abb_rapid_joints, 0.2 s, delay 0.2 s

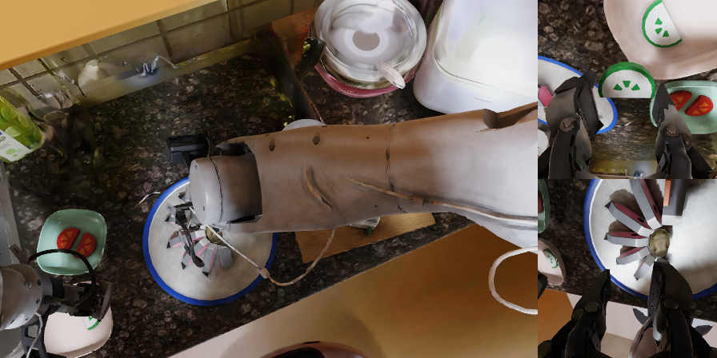R joints 40 -87 -46 -91 102 32 12, 434 48 130, 19 29 -94, -7 -95 -31, 37. L joints -50 -94 104 -104 116 36 13, 380 269 86, -3 -16 -99, 49 86 -16, 49. Camera 238 -5 812, 31 -12 -94, -35 -94 0
T_ROB_R: MoveAbsJ [39.7,-87.2,-45.5,-90.7,102.4,31.8,12.3], vmax, fine, tool0;
T_ROB_R: g_MoveTo 36.8;
T_ROB_L: MoveAbsJ [-49.7,-94.1,104.1,-103.8,116.2,36.1,13.3], vmax, fine, tool0;
T_ROB_L: g_MoveTo 48.9;

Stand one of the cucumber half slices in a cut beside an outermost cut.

T_ROB_R: MoveAbsJ [41.9,-81.1,-44.1,-97.0,102.7,26.1,7.1], vmax, fine, tool0;
T_ROB_R: g_MoveTo 36.0;
T_ROB_L: MoveAbsJ [-50.5,-89.6,101.1,-99.9,95.6,33.2,29.8], vmax, fine, tool0;
T_ROB_L: g_MoveTo 5.7;
